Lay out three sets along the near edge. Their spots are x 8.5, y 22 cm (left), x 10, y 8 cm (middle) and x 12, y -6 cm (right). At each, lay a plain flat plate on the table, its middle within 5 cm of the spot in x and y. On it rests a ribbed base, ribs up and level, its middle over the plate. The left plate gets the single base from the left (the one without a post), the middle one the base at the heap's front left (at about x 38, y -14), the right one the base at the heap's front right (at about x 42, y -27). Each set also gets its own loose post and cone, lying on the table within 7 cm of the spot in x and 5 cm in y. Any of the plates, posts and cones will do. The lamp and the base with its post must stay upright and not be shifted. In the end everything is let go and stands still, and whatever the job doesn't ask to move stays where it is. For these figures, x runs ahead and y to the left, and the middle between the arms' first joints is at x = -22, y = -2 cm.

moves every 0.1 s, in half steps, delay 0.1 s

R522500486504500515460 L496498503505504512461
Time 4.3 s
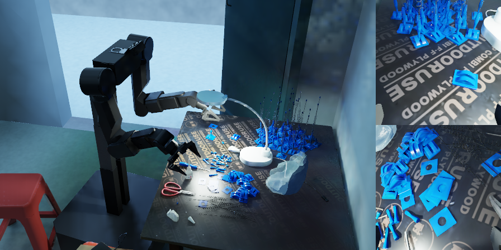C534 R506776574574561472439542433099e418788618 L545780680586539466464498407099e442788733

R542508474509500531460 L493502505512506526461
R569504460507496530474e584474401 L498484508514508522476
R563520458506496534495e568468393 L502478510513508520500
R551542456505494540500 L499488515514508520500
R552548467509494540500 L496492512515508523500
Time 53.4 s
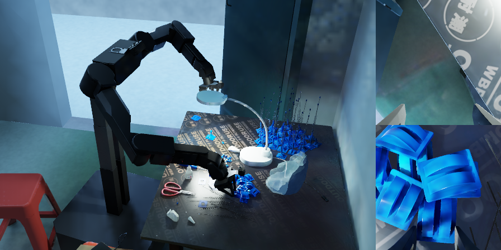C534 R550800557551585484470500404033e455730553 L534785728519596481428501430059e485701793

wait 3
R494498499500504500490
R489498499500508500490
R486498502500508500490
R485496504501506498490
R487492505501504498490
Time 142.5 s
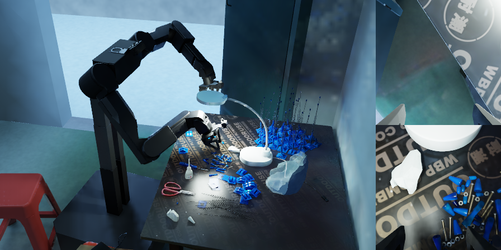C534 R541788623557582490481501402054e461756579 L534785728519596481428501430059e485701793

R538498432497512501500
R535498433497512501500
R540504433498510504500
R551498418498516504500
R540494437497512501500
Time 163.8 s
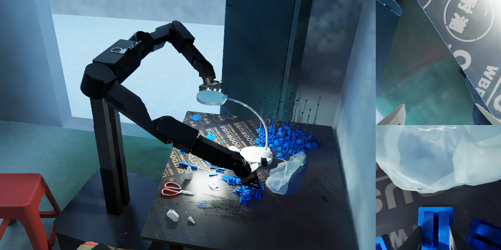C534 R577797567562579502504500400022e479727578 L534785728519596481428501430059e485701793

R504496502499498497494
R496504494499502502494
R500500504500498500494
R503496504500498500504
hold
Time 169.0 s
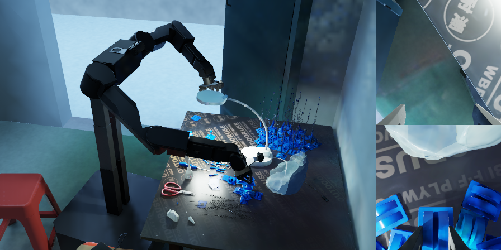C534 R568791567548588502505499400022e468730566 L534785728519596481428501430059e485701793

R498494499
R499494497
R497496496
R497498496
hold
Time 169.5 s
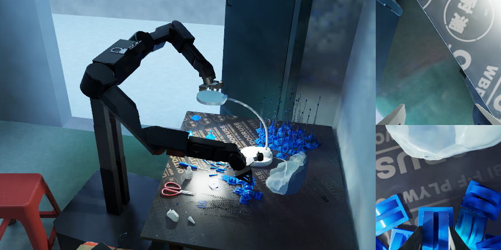C534 R567791567549587502505500400022e468731565 L534785728519596481428501430059e485701793

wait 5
R498504499
R496510498
R496512498
R496512498
R499510497
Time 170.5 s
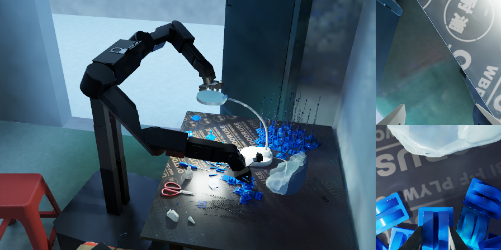C534 R567792567549587503505500400022e467731565 L534785728519596481428501430059e485701793

R499510497
R498508499
R498508499
R498508499
R499508497
R499508497
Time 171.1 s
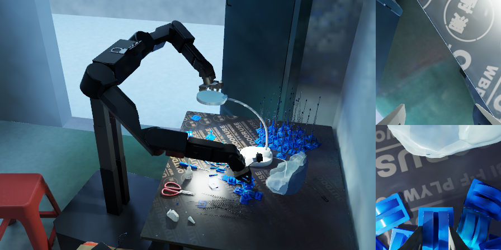C534 R567792567550587503505500400022e467732565 L534785728519596481428501430059e485701793

R500506500
hold
hold
hold
R500500500498500499514
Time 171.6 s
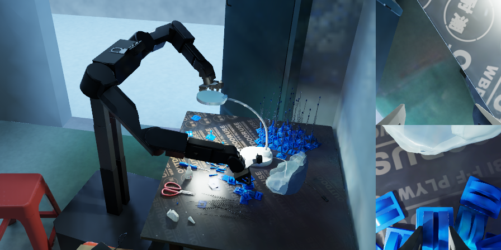C534 R567793566549587502504500400022e467732565 L534785728519596481428501430059e485701793

R500500500498500499512
R500500504500498500508
hold
hold
hold
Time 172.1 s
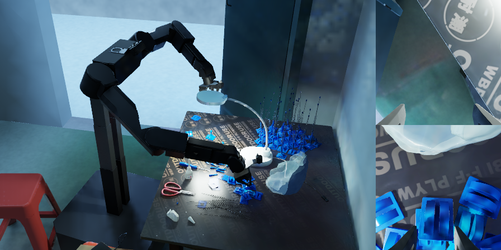C534 R567793566549587502504500400033e467732565 L534785728519596481428501430059e485701793

R500500500
R500498500
R500494500
R502488501
R503478504
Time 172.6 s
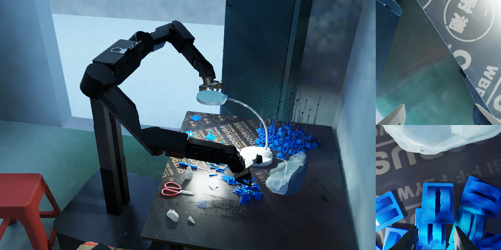C534 R566793566549587502504500400033e467732565 L534785728519596481428501430059e485701793

R504468506
R504472502
R504482493
R502490487
R501492489
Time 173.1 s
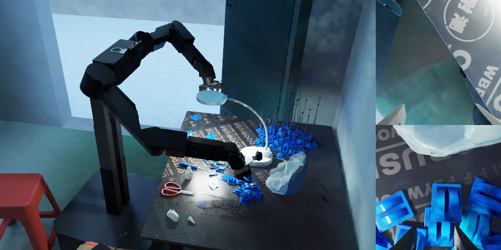C534 R567791569548588503506500400033e467731565 L534785728519596481428501430059e485701793

R501492489
R501490489
R499494488
R499496493
hold
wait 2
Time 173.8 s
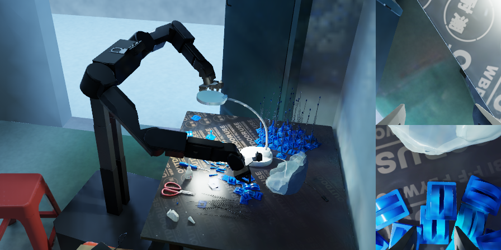C534 R566791567548587502505500400033e467731565 L534785728519596481428501430059e485701793

R517500497500504496500
R532500494499508493500
R525502494499508497500
R526504515
R526508520
R525510512
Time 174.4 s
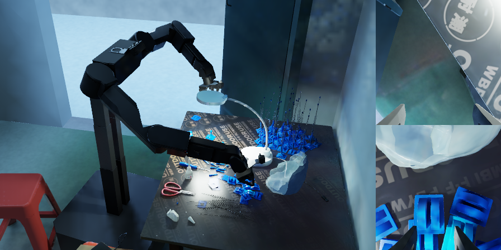C534 R571791564552585501500501400033e470729567 L534785728519596481428501430059e485701793

R515506510
R507512508
R505516509
R505518513
R507510517
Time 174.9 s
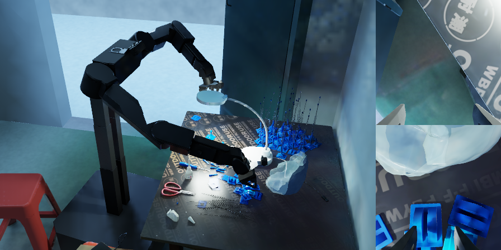C534 R572793563552585500499501400033e474728571 L534785728519596481428501430059e485701793

R507508517
R508510515
R505506516
R505504516
R505502516
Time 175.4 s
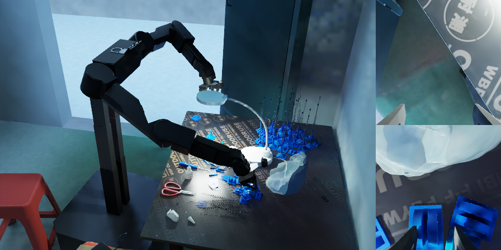C534 R573795563552585500499501400033e475727573 L534785728519596481428501430059e485701793

R505502516
R505500516
R505502516
R505500516
R503500508
hold
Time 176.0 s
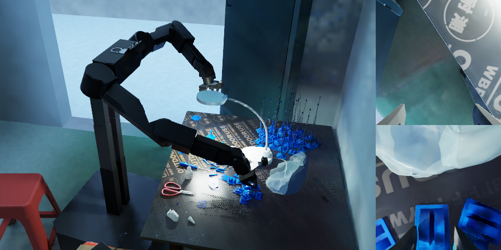C534 R573795566552586501500500400033e476727574 L534785728519596481428501430059e485701793

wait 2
R505500503
R511502505
R509504504
R502504501
R495508493
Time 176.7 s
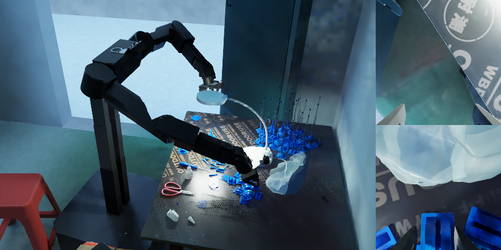C534 R576795567552585501501500400033e479725577 L534785728519596481428501430059e485701793

R493506492
R495506493
R495506496
R495504496
R495504496
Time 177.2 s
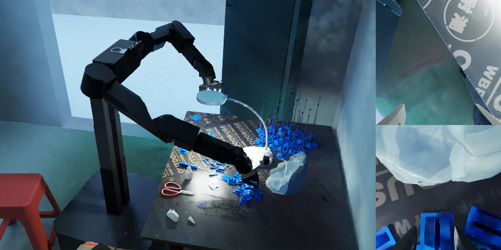C534 R575795567552585500501500400033e479725577 L534785728519596481428501430059e485701793

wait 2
R499504502
R499508502
R499506502
R495506496
R496506494
R497504496
R495506493
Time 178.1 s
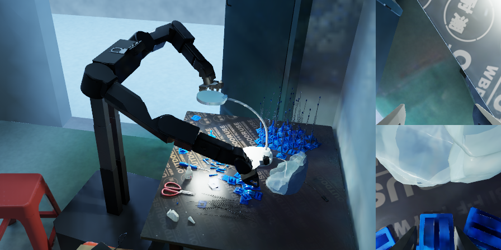C534 R575795566552585500501500400033e479725577 L534785728519596481428501430059e485701793

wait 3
R498502499
R498506499
R499506502
R498506499
hold
R501502507
